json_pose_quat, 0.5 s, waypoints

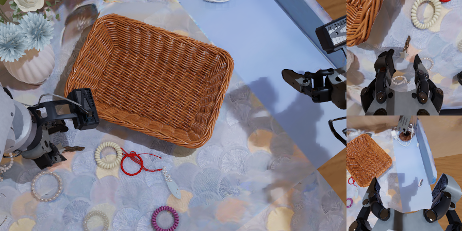R 463 -240 209, 82 12 -55, 14 -99 0, 121. L 501 219 35, 0 -21 -98, -100 0 0, 43. Camera 234 76 916, 28 -9 -96, -31 -95 0
{"right": {"position": [0.463, -0.240, 0.209], "rotation": [0.034, -0.879, -0.062, -0.471], "gripper": 0.121}, "left": {"position": [0.501, 0.219, 0.035], "rotation": [0.074, 0.705, -0.702, 0.075], "gripper": 0.043}}

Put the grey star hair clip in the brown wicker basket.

{"left": {"position": [0.501, 0.217, 0.008], "rotation": [0.073, 0.704, -0.703, 0.072], "gripper": 0.042}}
